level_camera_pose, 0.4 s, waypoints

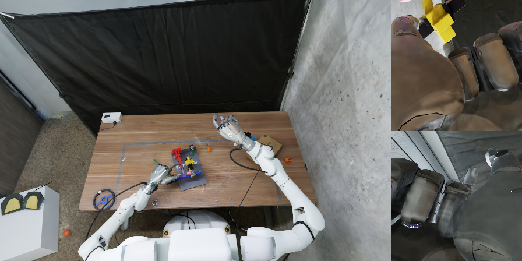R 105 885 686, -22 1 98, 64 75 14, 21, tips -40 -149 230, -38 -177 231, -13 -144 130, 6 -146 130, 25 -150 123. L -117 1213 543, 78 48 41, -1 -64 77, 45, tips -40 136 237, -39 189 236, -12 143 138, 9 144 134, 28 149 125. Camera 1391, -1 83 56, 100 2 0
R526721421478501598564575514021t500500500i500500500m500500500r500500500l500500500 L471803386578548541499436577045t500500500i500500500m500500500r500500500l500500500

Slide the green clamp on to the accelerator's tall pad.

R531726419485504599565575507064t492516503i493476504 L465802386578548540500435576047i500499500
